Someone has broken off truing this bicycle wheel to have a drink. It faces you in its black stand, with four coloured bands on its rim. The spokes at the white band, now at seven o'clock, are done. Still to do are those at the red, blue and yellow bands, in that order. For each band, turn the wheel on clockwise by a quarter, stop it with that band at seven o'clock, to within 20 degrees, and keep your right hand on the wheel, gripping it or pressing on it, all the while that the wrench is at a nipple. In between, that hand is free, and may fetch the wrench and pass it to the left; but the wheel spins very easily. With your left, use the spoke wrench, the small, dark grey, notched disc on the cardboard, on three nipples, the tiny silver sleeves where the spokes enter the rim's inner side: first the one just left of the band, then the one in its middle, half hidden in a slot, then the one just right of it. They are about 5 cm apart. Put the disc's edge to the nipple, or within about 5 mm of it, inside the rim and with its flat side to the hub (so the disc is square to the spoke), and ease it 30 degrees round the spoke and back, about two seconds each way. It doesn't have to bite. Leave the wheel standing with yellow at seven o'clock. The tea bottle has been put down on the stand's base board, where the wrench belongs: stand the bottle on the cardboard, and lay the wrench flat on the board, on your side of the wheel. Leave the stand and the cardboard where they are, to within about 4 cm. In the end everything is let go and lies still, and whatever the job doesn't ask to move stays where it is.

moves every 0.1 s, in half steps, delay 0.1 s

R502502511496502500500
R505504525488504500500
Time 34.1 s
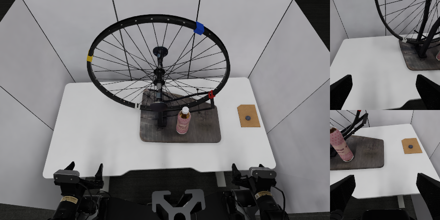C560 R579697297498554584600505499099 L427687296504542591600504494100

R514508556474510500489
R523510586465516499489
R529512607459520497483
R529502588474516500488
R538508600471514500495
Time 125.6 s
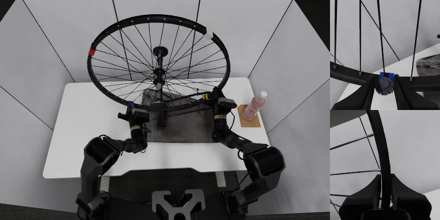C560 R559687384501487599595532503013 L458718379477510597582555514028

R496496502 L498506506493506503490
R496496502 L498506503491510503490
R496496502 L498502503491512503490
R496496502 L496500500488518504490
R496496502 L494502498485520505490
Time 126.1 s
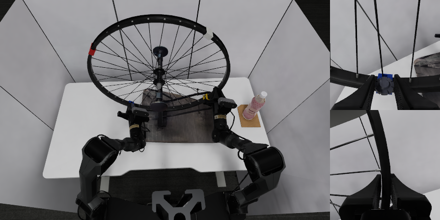C560 R559687384501487599595532503013 L458718381481513597583555509028

R496496502 L494504498482522505490
R496496502 L494504498482524505490
R496496502 L494504498482524505490
R496496502 L494502498482524505490
R496498502 L494502498483524504490
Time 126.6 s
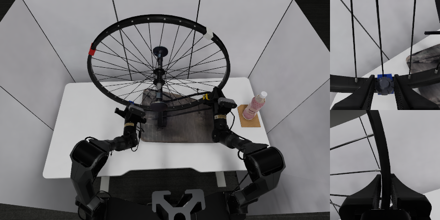C560 R559687384501487599595532503013 L458717380495522597582557491028

R498498503 L492502497483524504490
R498496503 L492502497483524504490
R496496502 L491502499483522504490
R496498502 L493502500483522504490
R498496503 L494500498483522504490
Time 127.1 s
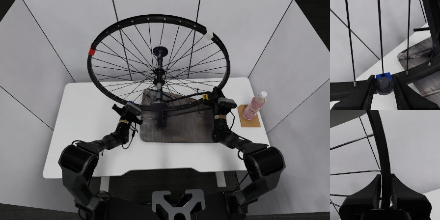C560 R559687384501488599595532503013 L457718380510533594578556472028

R498496503 L496496500484518502490
R498496503 L497494498486516503490
R498496503 L496494500491510503490
R498496503 L496494500493508503490
R498496503 L496496500499502502490
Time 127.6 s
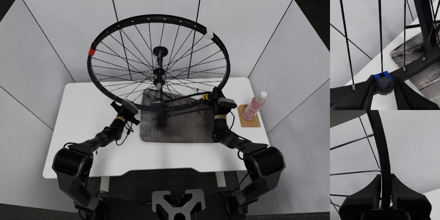C560 R559687384501488599595532503013 L456718380520542589574553458028

R496496502 L496496500
R498496503 L494496498504494500490
R498496503 L494496498507490500490
R498496503 L496496500513486499490
R498496503 L497500498514482500490
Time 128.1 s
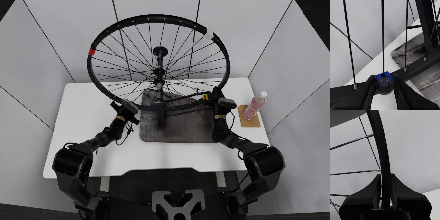C560 R559687384501488599595532503013 L456717380518540590575553461028

R498496503 L499504497514480500490
R498496503 L499502497516478501490
R498496503 L499504497515478503490
R498496503 L499504497515478503490
R498496503 L499504497515478503490
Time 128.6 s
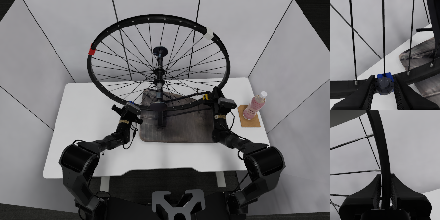C560 R559687384501488599595532503013 L456717380505530595581555479028

R498496503 L499504497513478501490
R496496502 L498504499513478501490
R498496503 L500502500513478501490
R498496503 L500500500515478503490
R498496503 L500500500515478503490
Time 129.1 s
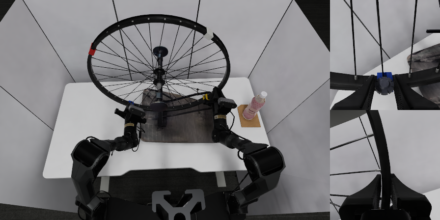C560 R559687384501488599595532503013 L457718380490520597583556497028

R498496503 L498500499513482501490
R498496503 L498500499511484502490
R498496503 L498500499507490500490
R498496503 L498500499504492500490
R498496503 L502500494
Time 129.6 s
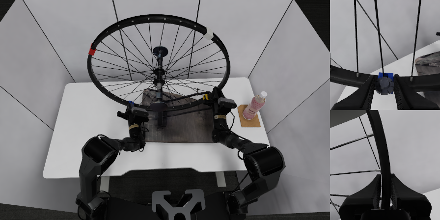C560 R559687384501488599595532503013 L457718381479513597582556510028

R498496503 L502502489
R498496503 L514506483499502497490
R498496503 L524512477497506491490
R498496503 L538524477492514483490
R498496503 L546532480489518476490
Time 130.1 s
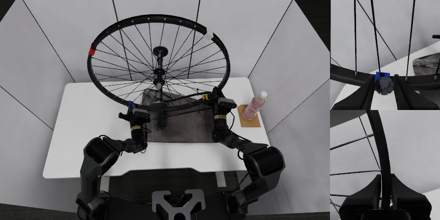C560 R559687384501488599595532503013 L460719379480512597584553511028

R498494503 L543530485491518477490
R498496503 L536526488492516483490
R498496503 L523516491494510491490
R498496503 L513514491493506496490
R498494503 L507512493496504500490
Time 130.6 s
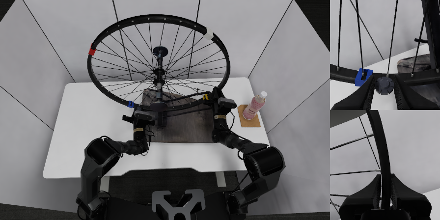C560 R559687384501488599595532503013 L466722377489518598591542503028

R498496503 L504510493
R498496503 L504510493
R498494503 L504510493
R498496503 L503508495
R498496503 L502506497
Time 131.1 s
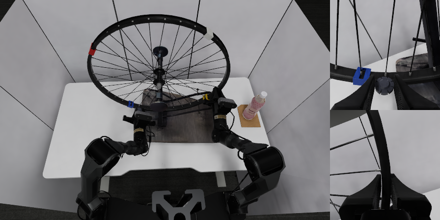C560 R559687384501488599595532503013 L467723376490518598591542501028

R498496503 L501504498
R498496503
R498494503
R498496503
R498496503
R498496503 L498500506
R498496503 L499500513
R498494503 L498502522503498502490
R498494503 L497502531506496502490
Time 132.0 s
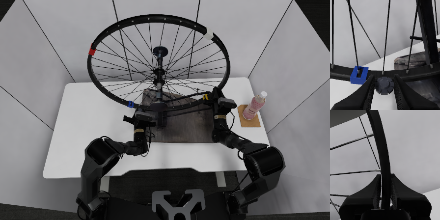C560 R559687384501488599595532503013 L468723376491519598591542500028

R498496503 L493500529504496500490
R498496503 L492496523
R498496503 L492492516504498500490
R498496503 L492494512502500501490
R498494503 L494492510500506500490
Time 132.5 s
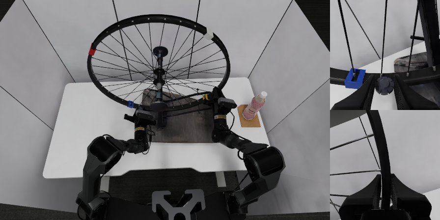C560 R559687384501488599595532503013 L468725379491519598590543500028

R498496503 L492494509497508501490
R498496503 L491494506496514500490
R498496503 L490494505493518500490
R498496503 L490492505490520501490
R498496503 L492492505490520501490
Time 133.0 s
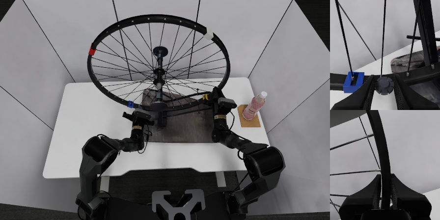C560 R559687384501488599595532503013 L467724380502523597589543488028

R498496503 L492492505490522501490
R498494503 L491494503492522502490
R498496503 L491494503492522502490
R498496503 L492494505490522501490
R498496503 L492494505490522501490
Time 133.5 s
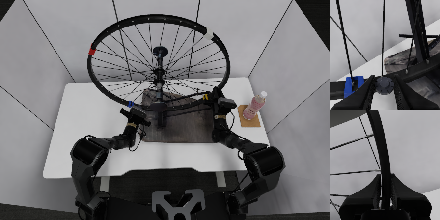C560 R559687384501488599595532503013 L466724380518531593585542470028

R498496503 L491494503490522501490
R498496503 L491492503493522500490
R498496503 L492490505493520500490
R498496503 L493488507494518501490
R498494503 L494486510494514501490
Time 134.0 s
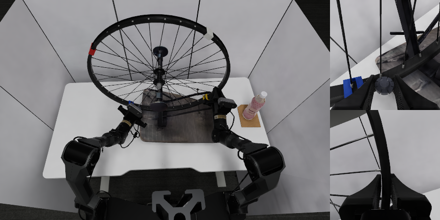C560 R559687384501488599595532503013 L466725379532538587579540454028

R498496503 L494486510497510501490
R498496503 L494486510
R498496503 L492486512
R498496503 L492486512504496498490
R498496503 L492484512507490497490
